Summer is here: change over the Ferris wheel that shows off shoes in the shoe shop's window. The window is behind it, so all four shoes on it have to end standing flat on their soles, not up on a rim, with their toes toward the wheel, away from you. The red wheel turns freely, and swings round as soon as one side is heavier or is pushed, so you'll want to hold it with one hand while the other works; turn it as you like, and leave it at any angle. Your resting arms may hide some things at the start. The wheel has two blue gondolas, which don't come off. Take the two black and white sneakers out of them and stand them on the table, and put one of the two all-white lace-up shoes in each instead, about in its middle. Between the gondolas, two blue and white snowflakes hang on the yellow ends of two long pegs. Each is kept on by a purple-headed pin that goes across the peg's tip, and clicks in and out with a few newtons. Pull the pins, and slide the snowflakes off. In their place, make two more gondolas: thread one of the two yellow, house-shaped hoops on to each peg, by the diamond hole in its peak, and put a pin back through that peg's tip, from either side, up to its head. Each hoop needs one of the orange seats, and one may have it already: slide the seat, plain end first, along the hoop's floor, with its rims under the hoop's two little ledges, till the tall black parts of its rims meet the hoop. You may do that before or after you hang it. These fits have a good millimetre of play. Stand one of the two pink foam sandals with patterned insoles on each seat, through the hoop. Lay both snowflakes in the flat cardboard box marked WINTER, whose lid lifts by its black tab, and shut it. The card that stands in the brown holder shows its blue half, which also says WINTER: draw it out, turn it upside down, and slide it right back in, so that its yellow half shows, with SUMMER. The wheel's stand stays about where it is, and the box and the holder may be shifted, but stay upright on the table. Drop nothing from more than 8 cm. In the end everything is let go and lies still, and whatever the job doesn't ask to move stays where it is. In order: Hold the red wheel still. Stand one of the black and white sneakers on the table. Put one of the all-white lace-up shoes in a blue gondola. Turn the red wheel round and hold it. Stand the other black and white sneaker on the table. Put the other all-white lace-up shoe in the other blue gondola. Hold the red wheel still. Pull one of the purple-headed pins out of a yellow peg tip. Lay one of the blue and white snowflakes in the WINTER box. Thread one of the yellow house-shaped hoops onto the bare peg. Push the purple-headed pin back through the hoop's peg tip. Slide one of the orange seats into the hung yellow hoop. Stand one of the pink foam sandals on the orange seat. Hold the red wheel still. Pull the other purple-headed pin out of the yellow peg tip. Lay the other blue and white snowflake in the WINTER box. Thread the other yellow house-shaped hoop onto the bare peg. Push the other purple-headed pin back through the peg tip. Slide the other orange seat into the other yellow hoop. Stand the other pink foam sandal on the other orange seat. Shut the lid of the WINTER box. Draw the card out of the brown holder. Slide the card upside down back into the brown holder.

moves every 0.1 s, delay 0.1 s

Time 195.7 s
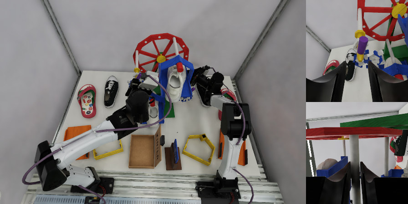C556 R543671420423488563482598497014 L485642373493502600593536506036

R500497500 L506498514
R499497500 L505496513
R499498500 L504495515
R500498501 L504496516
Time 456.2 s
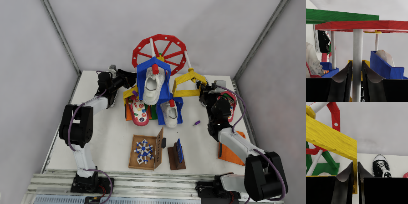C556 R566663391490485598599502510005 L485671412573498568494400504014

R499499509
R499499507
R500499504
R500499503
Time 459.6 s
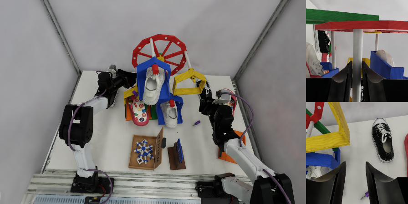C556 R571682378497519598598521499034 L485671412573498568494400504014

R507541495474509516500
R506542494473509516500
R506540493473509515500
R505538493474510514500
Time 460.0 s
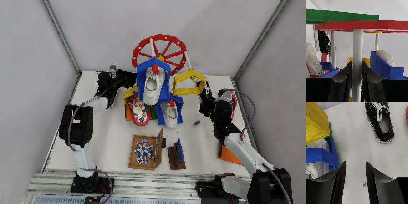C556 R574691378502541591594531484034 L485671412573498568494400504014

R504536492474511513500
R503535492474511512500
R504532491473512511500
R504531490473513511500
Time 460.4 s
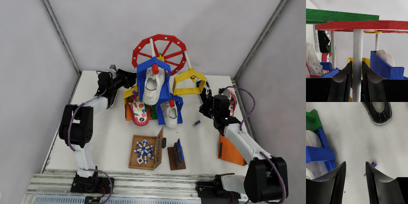C556 R575700378504561579588535469034 L485671412573498568494400504014

R503530489472514510500
R503529488472514509500
R503529487471514508500
R504529486471515508500
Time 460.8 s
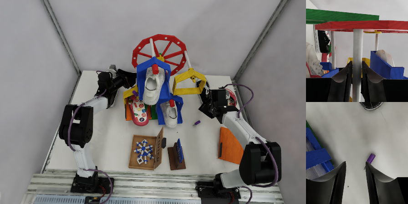C556 R575706378506578562581532451034 L485671412573498568494400504014

R504529485471515508500
R504528483471515507500
R504527482471515507500
R503526482470515507500
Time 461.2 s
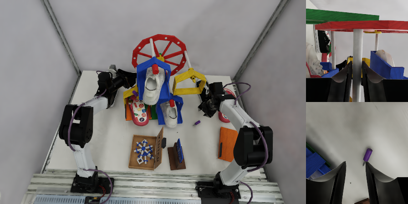C556 R576712378506591541572524435034 L485671412573498568494400504014

R503524481471514507500
R502522481473513506500
R501518478476511505500
R500512479482509503500
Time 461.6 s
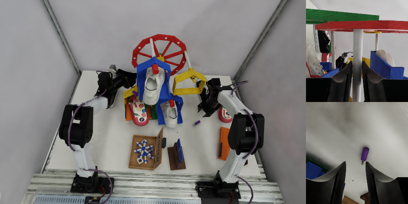C556 R577718378504598520564513424034 L485671412573498568494400504014

R500510481484508503500
R501510483483508503500
R502512486482509503500
R503514485482509503500
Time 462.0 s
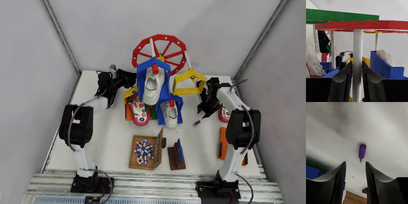C556 R577720378502600510560507420034 L485671412573498568494400504014

R502511482485507502500
R501506482488505501500
R500502484492504501500
R500502487493504500500
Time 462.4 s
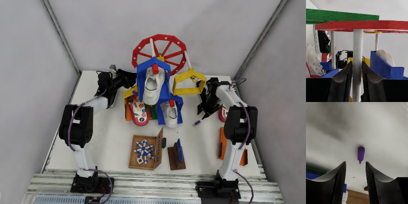C556 R577722377500600503557502418034 L485671412573498568494400504014

R501503487493503500500
R501504487493503500500
R501503489494503500500
R501503493496502500500
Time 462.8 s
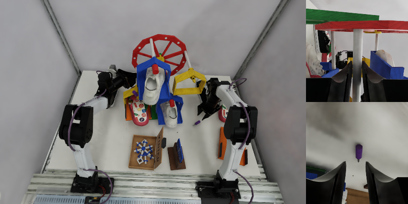C556 R577722375500600499556499417034 L485671412573498568494400504014

R501502496
R500501498
hold
hold
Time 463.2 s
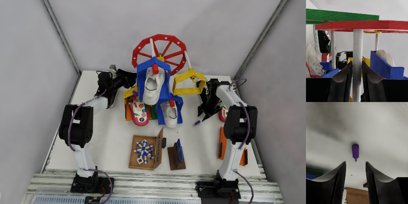C556 R577722374500600497554497416034 L485671412573498568494400504014

hold
R494508495
R489514492502499500500
R486517489
R486516493504499501500
R487508502507499501500
R490504506508499501500
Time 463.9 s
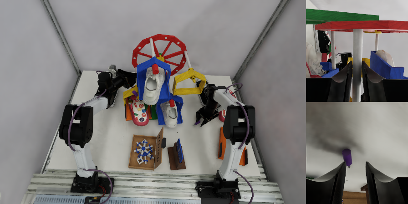C556 R575730369500600492554493416034 L485671412573498568494400504014

R491501506507499501500
R492502505506498500500
R494503503505498500500
R494504503504498500500
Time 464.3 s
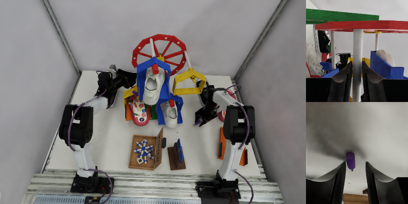C556 R574732370499600495554496416034 L485671412573498568494400504014

R495505502504498500500
R495505502504498500500
R495504501503498500500
R495502501503498500500
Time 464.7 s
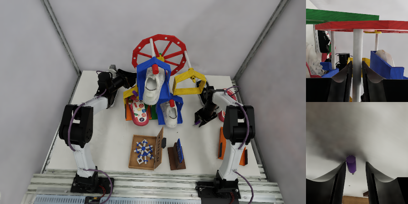C556 R574734370499600496554497416034 L485671412573498568494400504014

R495500502503499500500
R495500502503498500500
R495500502503498500500
R495500502503498500500
R495500502503499500500
R495500502
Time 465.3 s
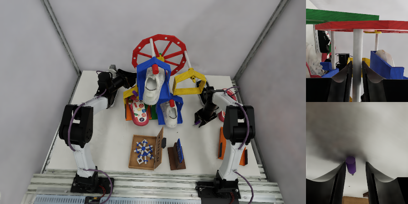C556 R574734370499600497554498416034 L485671412573498568494400504014

R496500501
hold
hold
hold
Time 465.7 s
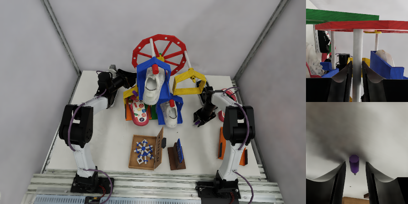C556 R573734370499600499555500416034 L485671412573498568494400504014

hold
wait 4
R501500499499500500466
R501499499499500500466
R501500498499499499478
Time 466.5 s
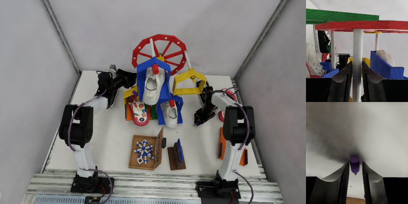C556 R573734371499600499554500416014 L485671412573498568494400504014

R501499498499499499486
R501499499499500499486
R501499499499500499486
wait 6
R501500502
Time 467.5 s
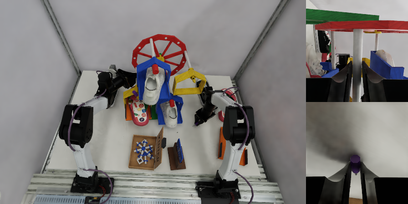C556 R573734370500600498554498416014 L485671412573498568494400504014

R500500504
R500500505
R500500504
R500501503
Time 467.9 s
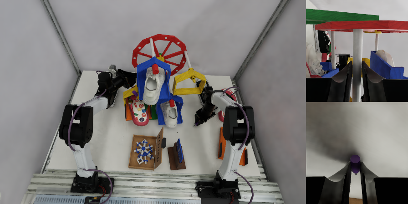C556 R573733370500600498554498416014 L485671412573498568494400504014

R500501502
R500501502
R500501502
hold
R500486501
R500471500501499501490
R502452500505497500490
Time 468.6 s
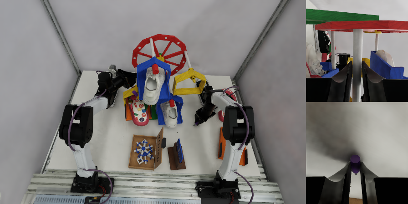C556 R573732372500600499554499416014 L485671412573498568494400504014

R504438496507494499490
R506423493513490498490
R508412494518487497490
R511410492520485495490
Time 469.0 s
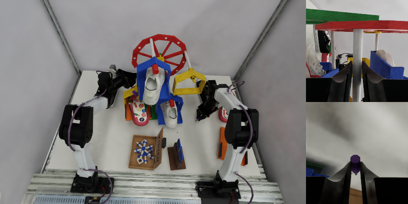C556 R573715372500600509559507419014 L485671412573498568494400504014

R512412491520484494490
R513417492520483493490
R513420491519483493490
R513421491519483493490
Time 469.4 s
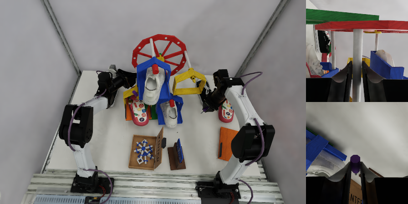C556 R575689372501595530570520432014 L485671412573498568494400504014

R513420491520483493490
R514422491520484492490
R512424490520483492490
R506431491520483491490
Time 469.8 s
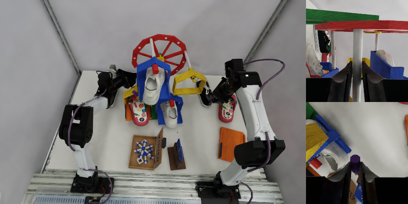C556 R578666372501587549580528447014 L485671412573498568494400504014

R500439492520483490490
R493450494519484488490
R488457496520485486490
R480464500522485484490
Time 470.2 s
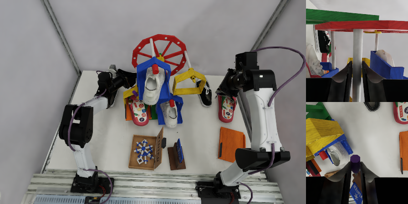C556 R577652370501579562589527463014 L485671412573498568494400504014

R477467505525487482490
R478471509526488481490
R479472514527490481490
R480471517528491482490
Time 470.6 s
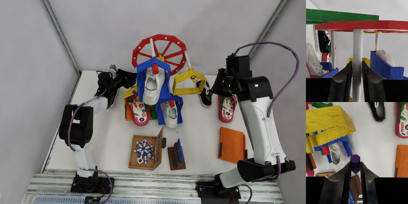C556 R568647369502567574597517482014 L485671412573498568494400504014

R480471518529492482490
R479468517530492482490
R479465516530492483490
R479462516531492483490
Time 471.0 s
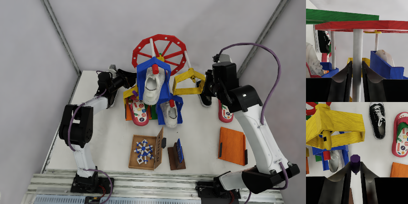C556 R559644371502552585600501497014 L485671412573498568494400504014

R479462515531492484490
R479462514530492484490
R478461512530491484490
R477460511530491485490
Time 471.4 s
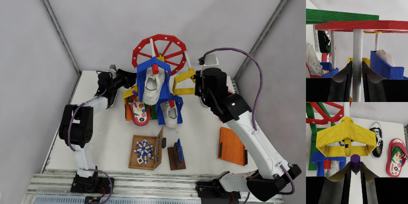C556 R551640375498534594598484507014 L485671412573498568494400503014

R478461509529492486490
R485463507525494490490
R489467508523495492490
R492471508521496494490
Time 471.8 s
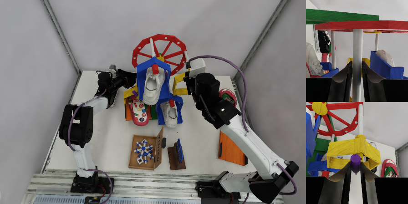C556 R544636378493518598594468513014 L485671412573498568494400503014

R494476506517497496490
R496480505514497499490
R498482505511498501490
R499489506509498501490
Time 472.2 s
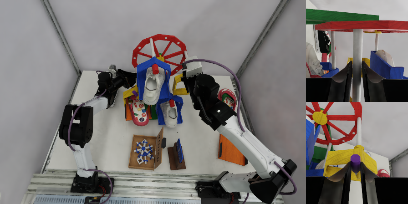C556 R543634380492509599592462511014 L485671412573498568494400503014

R501493507507499501490
R501497508506499501490
R501499509505499501490
R501499508505499501490
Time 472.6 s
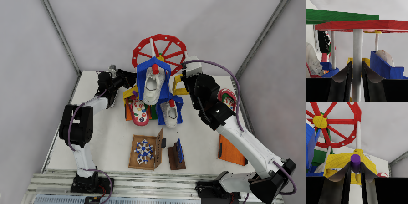C556 R543633381491507599592462511014 L485671412573498568494400503014

R500498506504499501490
R499497504504498501490
R500495503504499501490
R500495503504499501490
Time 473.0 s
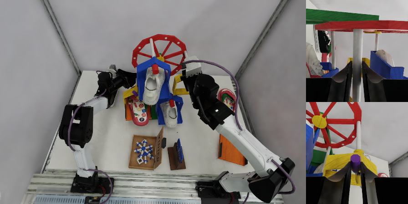C556 R543634382491507599592462511014 L485671412573498568494400503014

R501495503504499501490
R500496502504499501490
R500497501503499501490
R500495500503499501490
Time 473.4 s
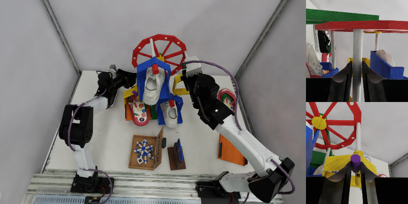C556 R543634383490505599592462511014 L485671412573498568494400503014

R500494499
R501495499
R501498498
R502499498
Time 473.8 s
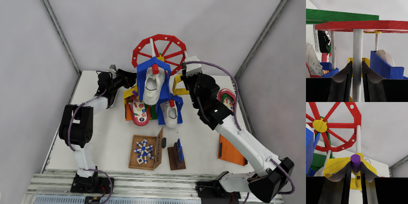C556 R542633383490503599592462511014 L485671412573498568494400503014

R502499498
R502498498
R502498498
R501499498
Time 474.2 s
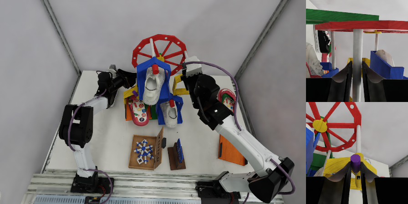C556 R542633383490502599592462511014 L485671412573498568494400503014

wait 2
R500503501
R500502501
R500502501
R500502500
R500502500
R500502500
R501504501
R502505501499501501490
R503506501
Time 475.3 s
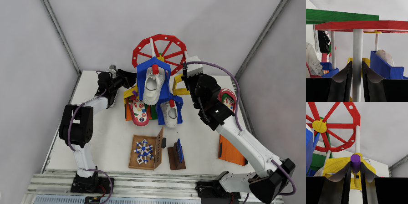C556 R543633383490503599592462510014 L485671412573498568494400503014

R504506501
R503504501
hold
R500496499
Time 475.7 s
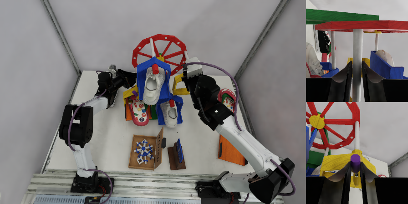C556 R544636383491504599592461510014 L485671412573498568494400503014

R500496499
R500496499
R500496499
R500496499
R499496500
R499497500
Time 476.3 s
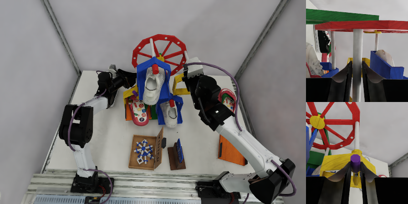C556 R544635383490504599592462510014 L485671412573498568494400503014

hold
hold
hold
hold
